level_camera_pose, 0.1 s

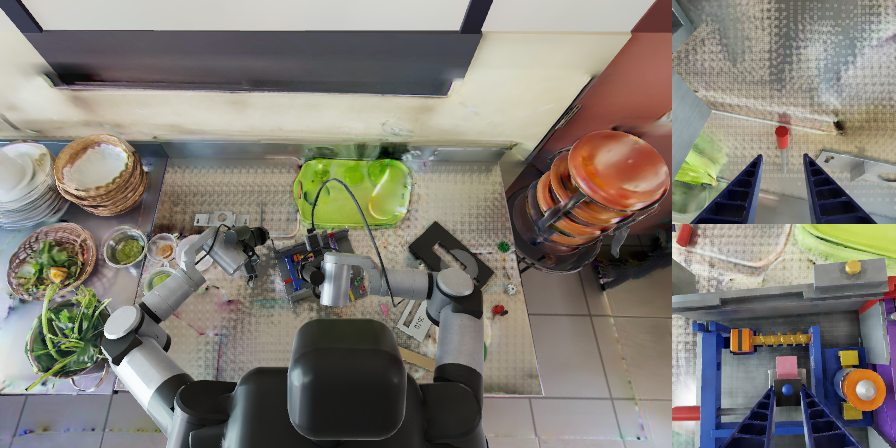R -46 1117 367, -25 86 45, 94 9 33, 22. L -233 1134 482, 13 87 48, -98 19 -9, 35. Camera 1171, 2 91 41, 100 -2 0
R488779342475586545594509533022 L442783370513587548402519491035

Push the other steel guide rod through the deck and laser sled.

R488779342475586545594509533019 L442785371513586549402519492036
